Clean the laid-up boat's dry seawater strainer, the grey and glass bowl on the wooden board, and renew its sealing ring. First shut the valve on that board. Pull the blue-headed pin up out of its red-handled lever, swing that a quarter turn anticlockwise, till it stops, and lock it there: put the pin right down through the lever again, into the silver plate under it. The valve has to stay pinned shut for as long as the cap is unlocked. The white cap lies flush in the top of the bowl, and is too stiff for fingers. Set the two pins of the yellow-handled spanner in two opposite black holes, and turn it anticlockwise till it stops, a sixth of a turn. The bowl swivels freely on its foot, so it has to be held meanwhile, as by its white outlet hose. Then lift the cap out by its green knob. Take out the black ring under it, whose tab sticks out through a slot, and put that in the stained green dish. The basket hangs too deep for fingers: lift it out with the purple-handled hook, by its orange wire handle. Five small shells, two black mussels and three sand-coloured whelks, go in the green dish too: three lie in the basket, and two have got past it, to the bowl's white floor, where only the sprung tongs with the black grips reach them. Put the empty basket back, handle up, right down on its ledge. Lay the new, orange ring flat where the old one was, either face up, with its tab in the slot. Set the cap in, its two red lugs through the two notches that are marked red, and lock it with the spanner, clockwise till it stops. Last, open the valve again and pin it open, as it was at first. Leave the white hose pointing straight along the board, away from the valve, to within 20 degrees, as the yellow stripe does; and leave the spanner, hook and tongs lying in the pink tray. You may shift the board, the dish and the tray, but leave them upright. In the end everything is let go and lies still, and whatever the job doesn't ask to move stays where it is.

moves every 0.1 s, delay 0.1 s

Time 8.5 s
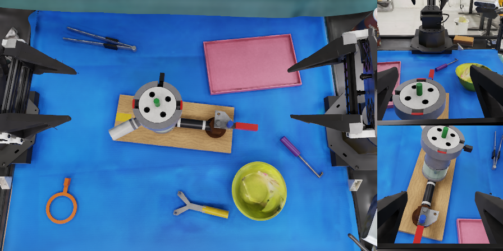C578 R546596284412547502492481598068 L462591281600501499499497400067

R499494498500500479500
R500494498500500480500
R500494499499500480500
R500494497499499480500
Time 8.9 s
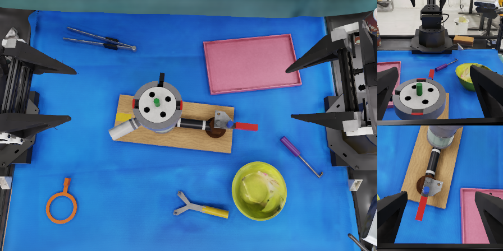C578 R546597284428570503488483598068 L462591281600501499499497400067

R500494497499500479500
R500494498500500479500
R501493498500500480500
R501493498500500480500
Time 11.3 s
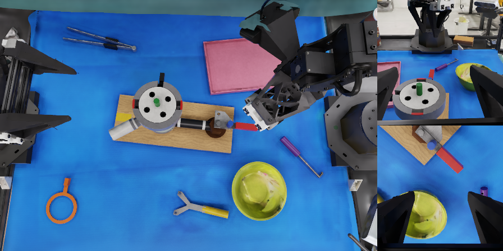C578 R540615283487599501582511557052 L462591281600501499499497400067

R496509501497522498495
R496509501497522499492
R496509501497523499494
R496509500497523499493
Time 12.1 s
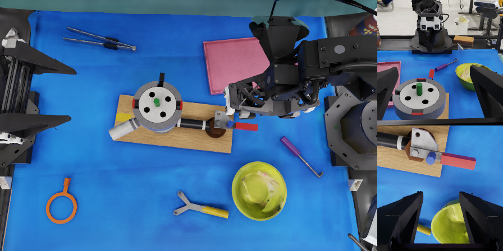C578 R537624284493600501600507503035 L462591281600501499499497400067

R497509500498522498494
R496508501499522499493
R496508501499522499495
R496508501499522499500
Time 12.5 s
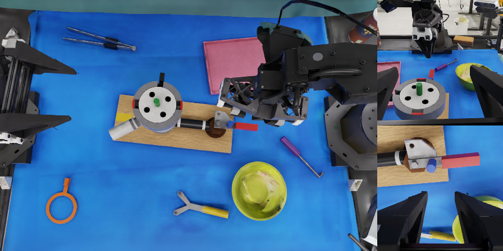C578 R535629284496600500597504475026 L462591281600501499499497400067

R497508501499523499500
R497508501499523499500
R497508501499523498500
R499509500500522497500
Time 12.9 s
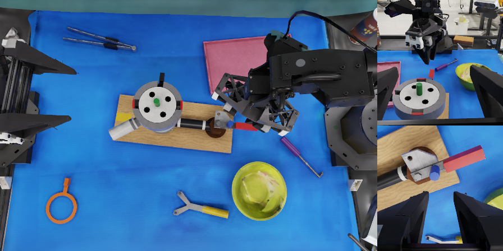C578 R534633284499600500586501448024 L462591281600501499499497400067

R500508501500522497500
R499502500500514499500
R498501500500509501500
R497501500500507501500
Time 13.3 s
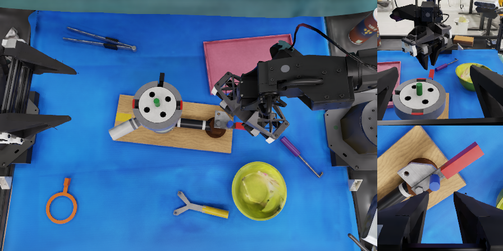C578 R534638284503600500572497431024 L462591281600501499499497400067

R497502500501507501500
R497503500501506501500
R497503500500506501500
R498503500500506501500
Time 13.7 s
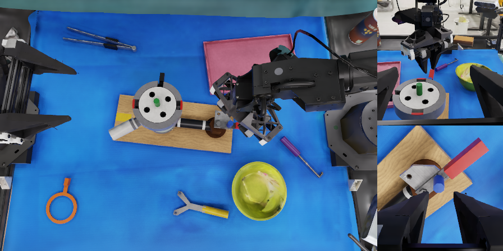C578 R533640284503600500566498425024 L462591281600501499499497400067

R500500500500504501500
R501498500
R502496500
R502496500
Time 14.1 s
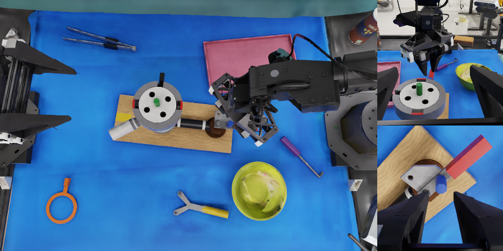C578 R532642284502600500564498423024 L462591281600501499499497400067

R502496500
R502495500
R502495500
R501495500
R500496500
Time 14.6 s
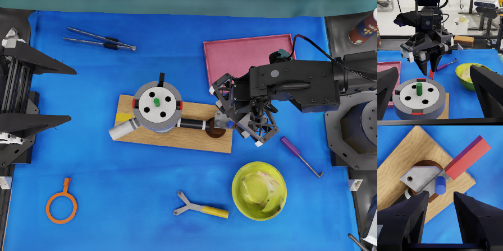C578 R532642284503600500563498422024 L462591281600501499499497400067

R500497500
R500498500
hold
hold
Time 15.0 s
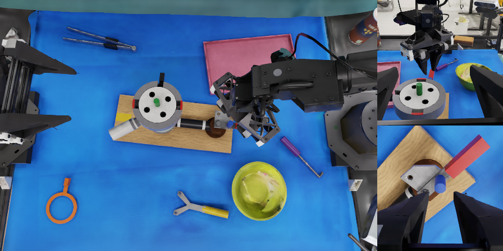C578 R532641284502600500563499422024 L462591281600501499499497400067

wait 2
R501507499500499499500
R502512498500499498500
R502514497
R500516497
R499515498
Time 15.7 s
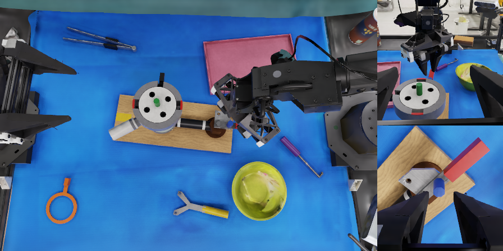C578 R533643284502600500563498422024 L462591281600501499499497400067

R498515497
R498514497
R498514497
R499511497500499500500
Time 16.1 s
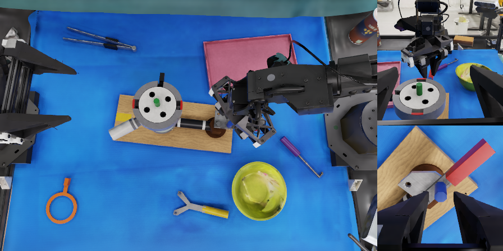C578 R532646284502600500563498422024 L462591281600501499499497400067

R499509497
R498507497500499500500
R498506497
R499506497
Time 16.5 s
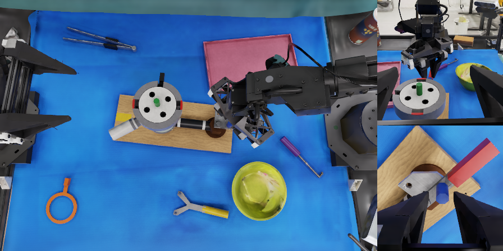C578 R532647284501600500563499422024 L462591281600501499499497400067

R499505497
R500505497
R500506497
R499504497
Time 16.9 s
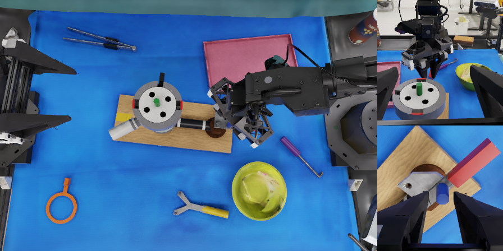C578 R532647284501600500563499422024 L462591281600501499499497400067

R499502498
hold
R500500500500500500476
R500500500500500500476
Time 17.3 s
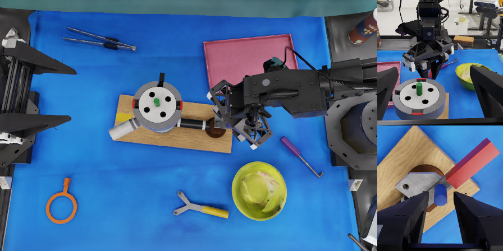C578 R532648283502600500563499423018 L462591281600501499499497400067

R500500500500500500489
R499499500500500501489
R499499500500500501489
hold
hold
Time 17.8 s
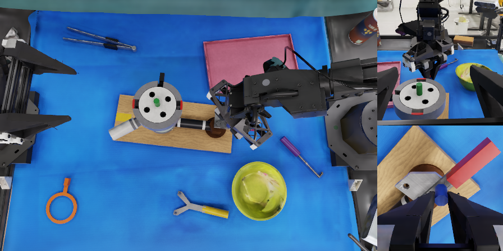C578 R531648283502600500563499423012 L462591281600501499499497400067

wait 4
R496489500500500502490
R491477500500500505490
R493467500500500504490
R496461500500500502490
R498470500500500501490
R504484500500500498490
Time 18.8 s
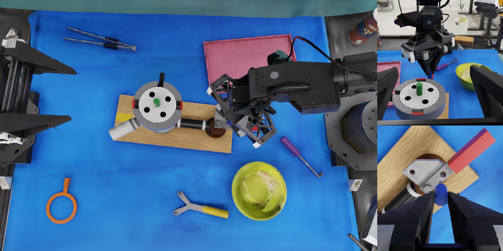C578 R531640283500600500564500423012 L462591281600501499499497400067

R512493489
R520495479
R526498471
R529500470
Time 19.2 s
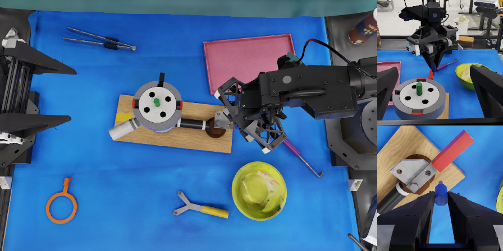C578 R535638279502600500563499423012 L462591281600501499499497400067

R519500482
R509500492
R508514502501501497490
R512527507501502495490
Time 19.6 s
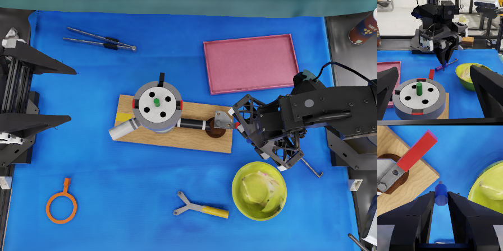C578 R541639272502600500564499423012 L462591281600501499499497400067

R509537507501501496490
R504542507500501498490
R498529506500501501490
R496515505500501502490
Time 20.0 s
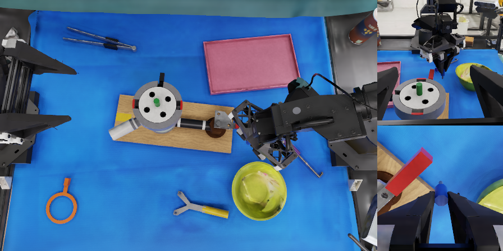C578 R543649273503600500564499423012 L462591281600501499499497400067

R503506518
R511505532
R510503543
R505500546
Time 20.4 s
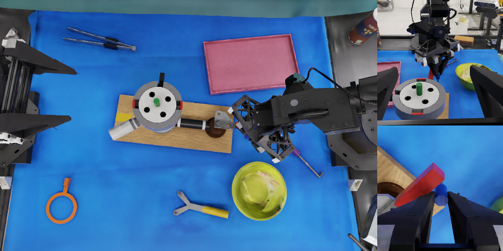C578 R543652278501600500565499424012 L462591281600501499499497400067

R497501548500503499490
R491501548500503499490
R482501544
R475501540
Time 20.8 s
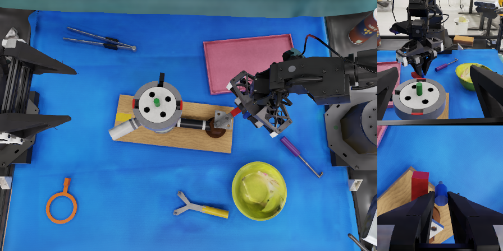C578 R542652292501600499565499424012 L462591281600501499499497400067

R468501535
R464501530
R475500520
R487500513
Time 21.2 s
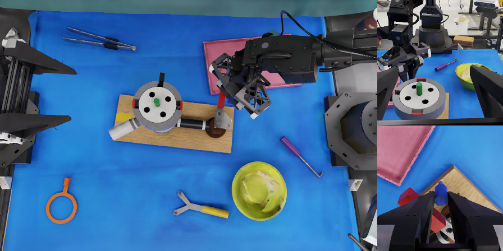C578 R533652300502600499564498423012 L462591281600501499499497400067

R492500509
R492500509
R492500509
R492500510
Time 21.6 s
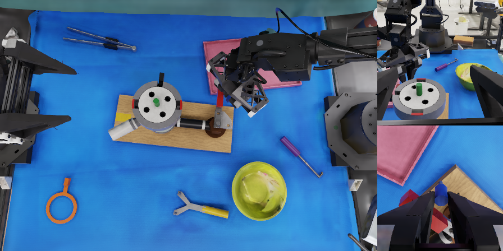C578 R532652301504600499564497423012 L462591281600501499499497400067

R492500509
R492500509
R492500509
R492500509
R498488505502501504490
R502475502502501507490
R502458502502500506490
R503449501501501503490
R506463501500501499490
R508479501500501497490
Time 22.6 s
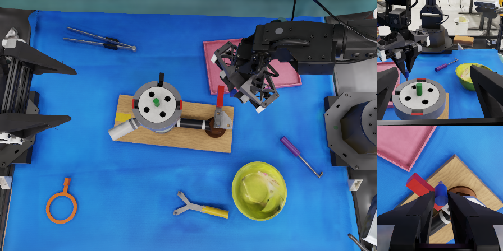C578 R533641301499600500564500423012 L462591281600501499499497400067

R498492491
R488496483
R486497482
R487500483
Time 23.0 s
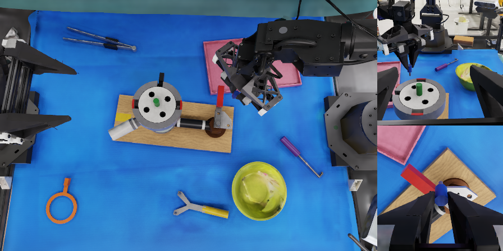C578 R533637297501600500563499422012 L462591281600501499499497400067

R488501487
R488501488
R490501489
R491500491
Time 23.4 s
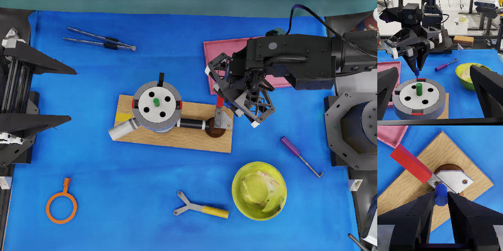C578 R529638292501600500563499423012 L462591281600501499499497400067

R494500495
R494501499
R494504501
R493505502
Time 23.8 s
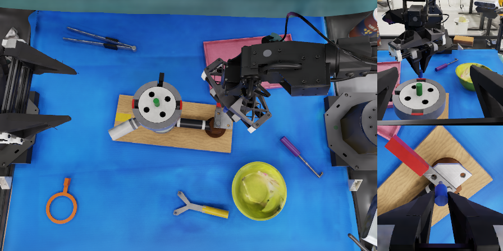C578 R528639290502600500563499423012 L462591281600501499499497400067

R492505502
R493504501
R495502501
R496501501
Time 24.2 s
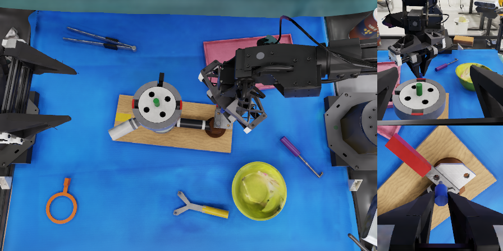C578 R526641290502600500563499423012 L462591281600501499499497400067

R496498501
R497499501
R497499501
R498499501
R498499501
hold
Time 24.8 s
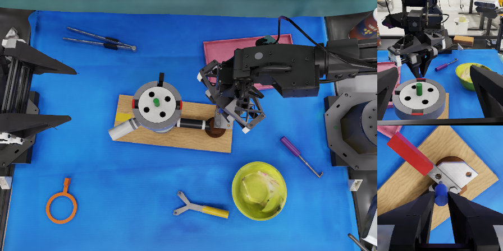C578 R526641290501600500563499423012 L462591281600501499499497400067

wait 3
R499502502
R499505503
R499506502
R500507502
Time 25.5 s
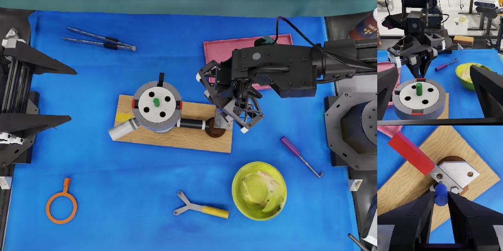C578 R525641290502600500563499423012 L462591281600501499499497400067

R501507501
R502508501
R504509501
R504509501
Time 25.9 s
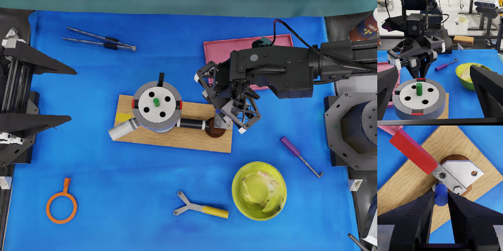C578 R524643291500600500563500423012 L462591281600501499499497400067

R504510501
R504509501
R505507501
R505506501
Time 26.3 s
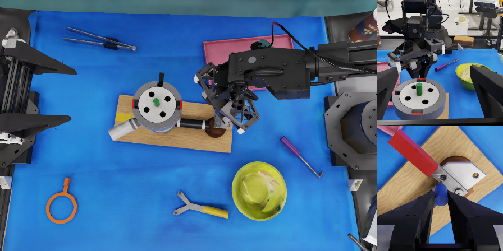C578 R524644291500600500563500423012 L462591281600501499499497400067

R505506501
R505506501
R505506501
R505506501
R505505501
R505506501
R505505501
R505505501
R505506501
R505505501
R505505501
R502499501500500500490
R499492501500500501490
R501487502
R502480501500500500490
R502481502500500500490
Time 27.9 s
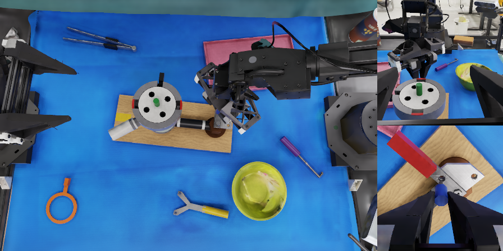C578 R525643291501600500563499423012 L462591281600501499499497400067

R502486502500500500490
R500493502
R499497501
R499497502
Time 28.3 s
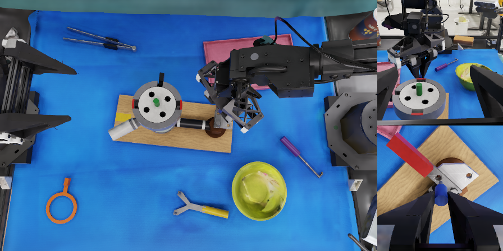C578 R526642290503600500563498423012 L462591281600501499499497400067

R499496501
R500497501
R500496502
R500496501
R501496502
R500497502
R501497501
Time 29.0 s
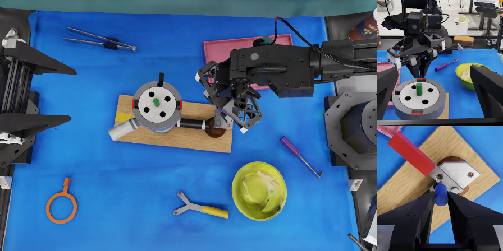C578 R525641291502600500563499423012 L462591281600501499499497400067

R501498501
hold
hold
hold
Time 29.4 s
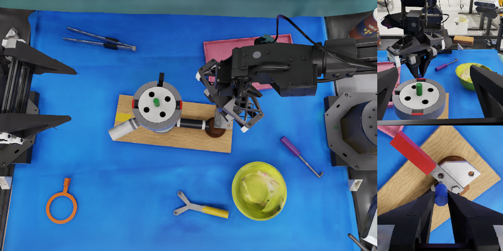C578 R525641291502600500563499423012 L462591281600501499499497400067

hold
R500502500
R500505500
R500506500
R500508500
R500508500
R500508500
